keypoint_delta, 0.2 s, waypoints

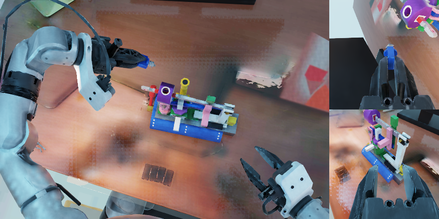R 166 777 88, -59 34 73, 78 0 62, 33. L -49 747 271, 85 52 6, -48 81 -33, 7. Camera 961, 0 97 23, 100 0 0

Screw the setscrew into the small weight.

R500500500497500497504500503 L527476493469532494470548480
